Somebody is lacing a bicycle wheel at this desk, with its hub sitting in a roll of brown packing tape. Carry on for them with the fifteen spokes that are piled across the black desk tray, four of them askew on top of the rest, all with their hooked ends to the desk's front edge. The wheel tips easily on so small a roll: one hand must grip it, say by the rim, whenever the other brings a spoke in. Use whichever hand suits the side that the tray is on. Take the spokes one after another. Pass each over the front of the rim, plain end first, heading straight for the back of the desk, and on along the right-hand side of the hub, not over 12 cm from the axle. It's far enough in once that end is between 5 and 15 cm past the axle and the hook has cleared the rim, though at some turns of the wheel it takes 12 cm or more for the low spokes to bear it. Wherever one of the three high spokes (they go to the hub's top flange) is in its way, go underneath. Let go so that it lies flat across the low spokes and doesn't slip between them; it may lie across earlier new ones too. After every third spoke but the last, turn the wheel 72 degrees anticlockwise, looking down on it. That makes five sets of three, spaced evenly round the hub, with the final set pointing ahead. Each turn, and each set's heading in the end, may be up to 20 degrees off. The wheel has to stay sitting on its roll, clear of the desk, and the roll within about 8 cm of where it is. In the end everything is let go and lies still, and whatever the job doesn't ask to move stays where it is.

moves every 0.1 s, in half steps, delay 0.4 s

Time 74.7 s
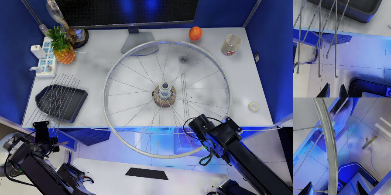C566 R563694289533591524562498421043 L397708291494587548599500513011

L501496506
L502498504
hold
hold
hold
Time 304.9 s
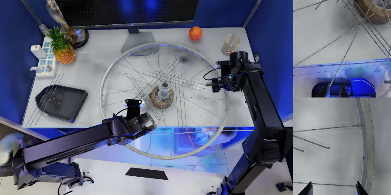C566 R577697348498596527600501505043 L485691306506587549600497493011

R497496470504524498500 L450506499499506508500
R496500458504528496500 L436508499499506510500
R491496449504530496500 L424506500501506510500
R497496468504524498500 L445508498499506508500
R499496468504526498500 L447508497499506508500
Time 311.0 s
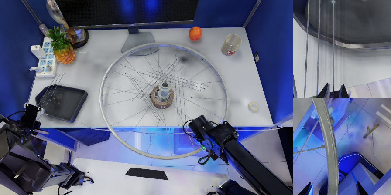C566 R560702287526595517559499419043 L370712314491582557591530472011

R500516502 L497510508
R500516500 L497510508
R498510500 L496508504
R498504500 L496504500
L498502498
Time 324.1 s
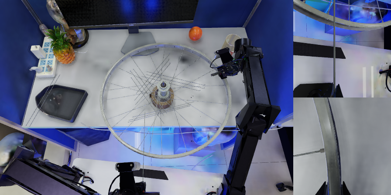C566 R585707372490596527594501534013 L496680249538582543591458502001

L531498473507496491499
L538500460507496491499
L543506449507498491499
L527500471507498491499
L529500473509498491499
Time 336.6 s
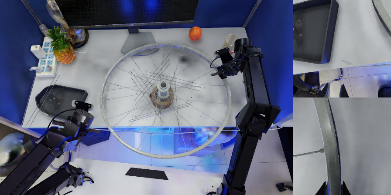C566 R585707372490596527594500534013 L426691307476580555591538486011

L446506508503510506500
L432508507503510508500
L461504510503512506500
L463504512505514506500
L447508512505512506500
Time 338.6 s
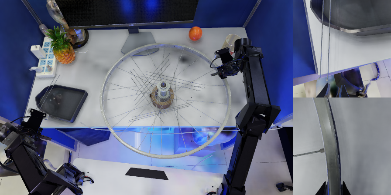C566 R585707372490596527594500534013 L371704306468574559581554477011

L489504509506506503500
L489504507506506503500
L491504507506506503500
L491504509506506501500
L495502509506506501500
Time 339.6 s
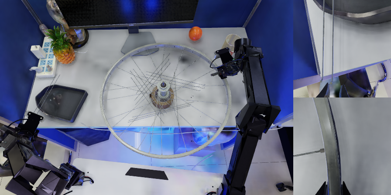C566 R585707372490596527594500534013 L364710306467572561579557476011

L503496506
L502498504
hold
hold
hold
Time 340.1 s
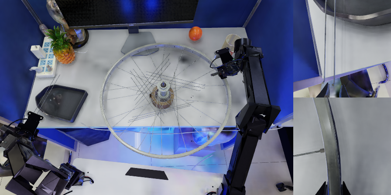C566 R585707372490596527594500534013 L364710307467571562578557476011

L495508513
L492516523
L491518525
L491508513
L491506509
L491508511
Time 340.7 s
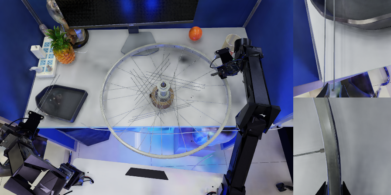C566 R585707372490596527594500534013 L365711309468571563578558475011

L491510511
L489508511
L489506511
L489506511
L491504509
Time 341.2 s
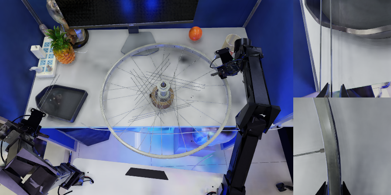C566 R585707372490596527594500534013 L364714313469571563578558474011

L492502505
L492498501
L494498501
L494498499
L494500499
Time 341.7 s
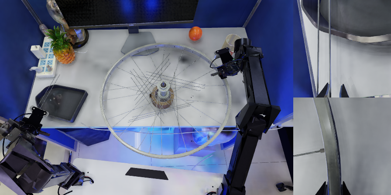C566 R585707372490596527594500534013 L363716315469571563578558474011

L496500498
hold
hold
hold
L500500500500498500489
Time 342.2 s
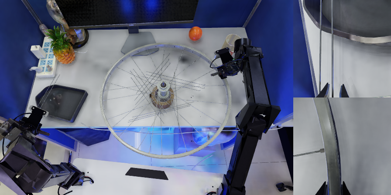C566 R585707372490596527594500534013 L363716315468571563578558475011

L500500500500500500489
hold
hold
hold
hold
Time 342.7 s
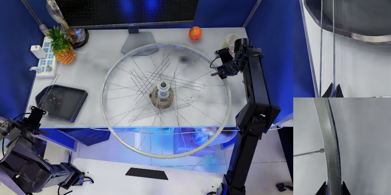C566 R585707372490596527594500534013 L362716315467571563578558476001

L502484500
L502468500
L511450493
L524442483
L521464486
L511492493
L506506497
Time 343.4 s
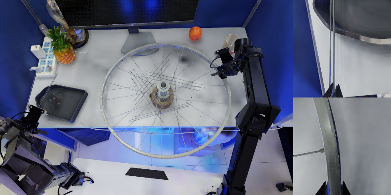C566 R585707372490596527594500534013 L362710315466570563577559476001

L504502500
hold
hold
hold
hold
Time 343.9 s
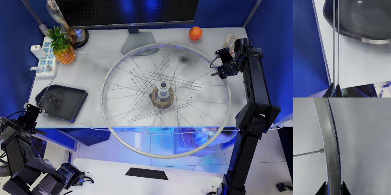C566 R585707372490596527594500534013 L364705313467570563578558476001

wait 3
L530494495499498490500
L557488488496496482500
L553490486496494482500
L554494482494492481500
L562492479494490479500
L572488478494490477500
L549496483494490483500
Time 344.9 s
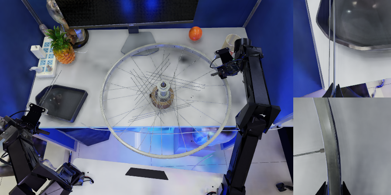C566 R585707372490596527594500534013 L371703313472573563581553475001

L548496481492490481500
L558492480492490481500
L570488477494492477500
L548496481494492483500
L548496481492490483500
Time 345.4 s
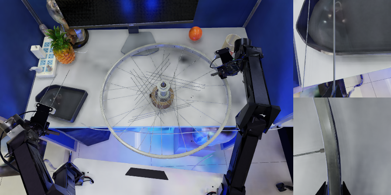C566 R585707372490596527594500534013 L386700310481578560588540476001

L560490480492490481500
L568486477492490479500
L546494481492490485500
L544494479492488485500
L556490478494488483500
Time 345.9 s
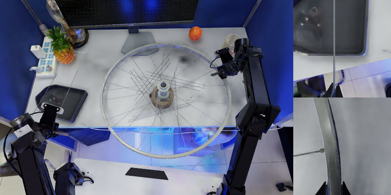C566 R585707372490596527594500534013 L401696306491582556594526477001

L566486475494488479500
L542492482492488485500
L540494480493488487500
L552490477493488487500
L562486476494488483500
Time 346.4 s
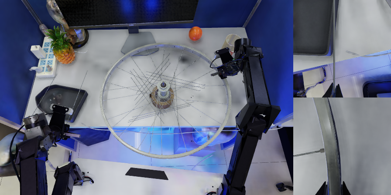C566 R585707372490596527594500534013 L416692302501584554597512479001

L539492484495486486500
L538492482495484488500
L550488477495486486500
L558486474494486484500
L535492484497484490500
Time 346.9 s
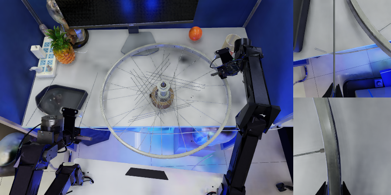C566 R585707372490596527594500534013 L430689298512585551598498481001

L535490484497484490500
L546488479497486488500
L558486476497486486500
L535490486499484492500
L535490484499482492500
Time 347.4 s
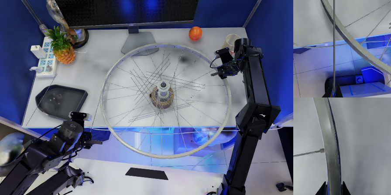C566 R585707372490596527594500534013 L444686292520586547598486484001

L544488477499484492500
L555486472501486488500
L535488486503486492500
L534488482503486494500
L543488473503488494500
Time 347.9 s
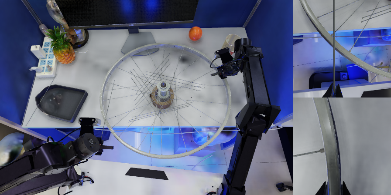C566 R585707372490596527594500534013 L457683285527586545596476489001

L553488466501488492500
L534490480503488494500
L534490478503488492500
L543492471505490491500
L552492462503490492500
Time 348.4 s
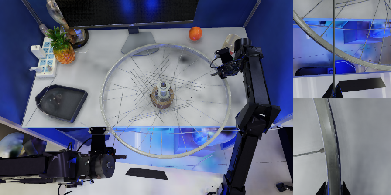C566 R585707372490596527594500534013 L469681276530585543595470493001

L536492478505490491500
L536494478505490491500
L545494469505492491500
L554496458505492491500
L538494476505492491500
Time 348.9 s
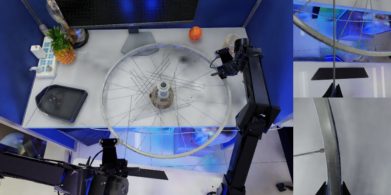C566 R585707372490596527594500534013 L480680266533584543593465497001

L536496476507492491500
L545498467507494489500
L552502456505494489500
L538498474505494491500
L537498472507494491500
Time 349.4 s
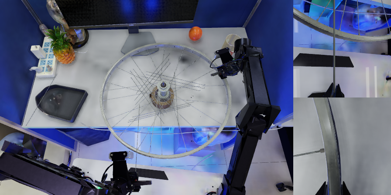C566 R585707372490596527594500534013 L490679257536583543592460501001

L542500463507494491500
L550504455507494489500
L535500472507494491500
L535502472507496491500
L540504464509496491500
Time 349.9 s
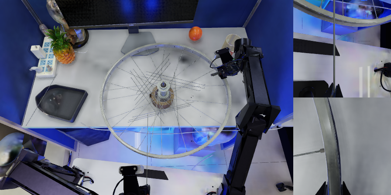C566 R585707372490596527594500534013 L500680246540581544589455502001

L547508453509496489500
L533504472507496491500
L533502472507496491500
L540504464507496491500
L545512453509496491500
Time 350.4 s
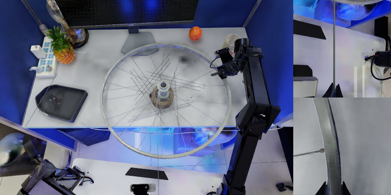C566 R585707372490596527594500534013 L510683234543578545587451503001

L531506471509496493500
L529504473509496491500
L537504466509498491500
L546510455509498491500
L531506471507498493500
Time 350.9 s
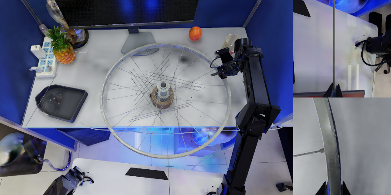C566 R585707372490596527594500534013 L519686221547576545584446503001

L532504475509496493500
L543504467509496493500
L548512461509496493500
L528508481510498495500
L513500533509498505500
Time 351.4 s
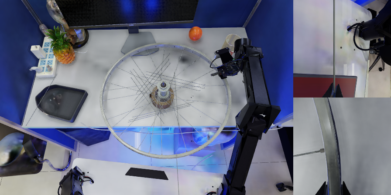C566 R585707372490596527594500534013 L528688210550574545582442503001

L511494571507500513500
L513496587506500519500
L506494582506502519500
L496496581504502520500
L493496583504504522500
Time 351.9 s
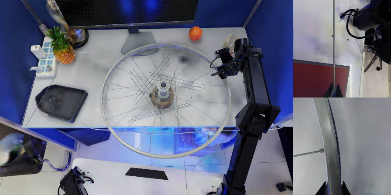C566 R585707372490596527594500534013 L536692206549573547582443503001

L494494557505502514500
L494496559506502516500
L491496567504504520500
L493494587502502522500
L493494565505502514500
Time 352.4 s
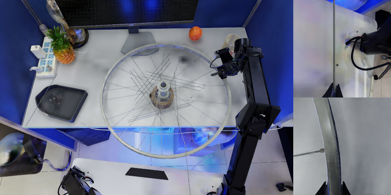C566 R585707372490596527594500534013 L538692226537581546590456505001

L492496555504504516500
L492496563504504518500
L493494587504502522500
L493498565506502516500
L492502557504504516500
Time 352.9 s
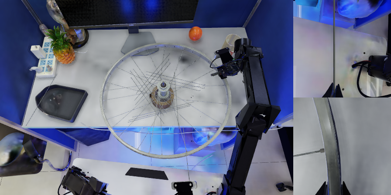C566 R585707372490596527594500534013 L537692237527585544595468504001

L492504563502504516500
L493504585504502518500
L492502561505502514500
L492504555505504512500
L492506563503504514500
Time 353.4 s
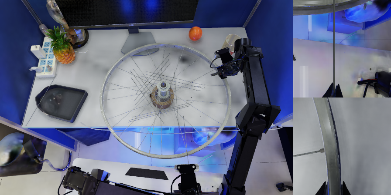C566 R585707372490596527594500534013 L537692252518589542598479503001

L493506585503502514500
L492504561505500512500
L492508555505502512500
L492512563505504514500
L493514585506502516500
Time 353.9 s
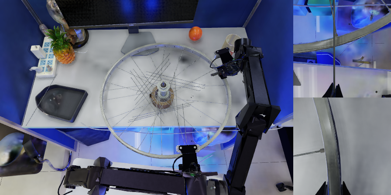C566 R585707372490596527594500534013 L536692266512590541599486502001

L492508561505502512500
L489510553507502511500
L492512561507504511500
L492518581509502511500
L492512563509500509500
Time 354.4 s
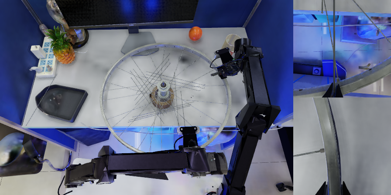C566 R585707372490596527594500534013 L536695282505591541600493502001

L494510559509502507500
L496512559509502507500
L495514567511500505500
L492512561511500505500
L494506541509500505500
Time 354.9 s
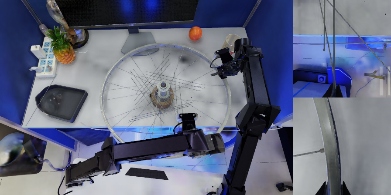C566 R585707372490596527594500534013 L536698294501591542600499501001

L495510529509502505500
L493514527509500505500
L493512527509500505500
L493508529509498505500
L493512525507500505500
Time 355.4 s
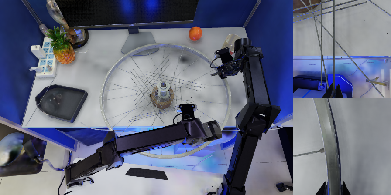C566 R585707372490596527594500534013 L536702304500590544600500500001

L492510523506500503500
L492508523506500503500
L494506521508500503500
L494502517506498503500
L491500513506498503500
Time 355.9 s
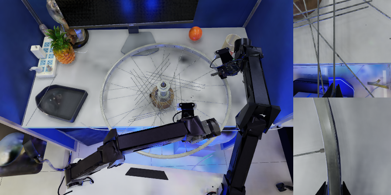C566 R585707372490596527594500534013 L536705308500589545600500500001

L491498511506498503500
L491498509507498505500
L493496511506498503500
L491496511506498503500
L493498507
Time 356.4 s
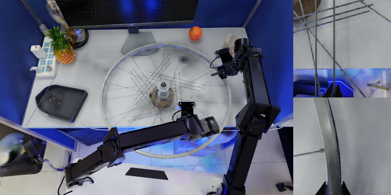C566 R585707372490596527594500534013 L536706309500589545600500500001

L494498505
L498498502
hold
hold
hold
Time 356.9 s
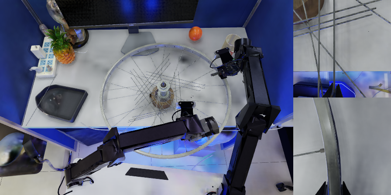C566 R585707372490596527594500534013 L535706310499588547600502500001

L498500500500500500514
L500500500500500500510
L500498500500500500506
L502496500
hold
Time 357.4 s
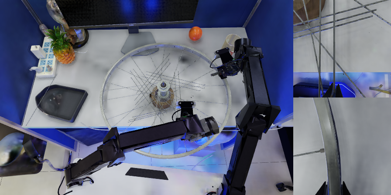C566 R585707372490596527594500534013 L535706311498588548600502500002

hold
L495468490500502496500
L492434483501502492500
L466432483501502494500
L444454484
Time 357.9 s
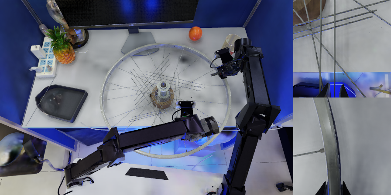C566 R585707372490596527594500534013 L535706311498588548600502500010

L432472489500502504500
L461484496
L458492500502504504500
L440502502501504508500
L428498503501504510500
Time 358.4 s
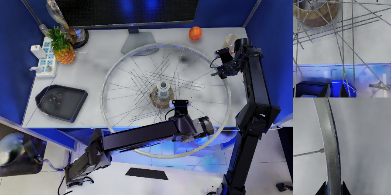C566 R585707372490596527594500534013 L527694307500588548600500499010

L452496505503504506500
L452498501503506508500
L438500502503506508500
L426498504503504510500
L450498505503504506500
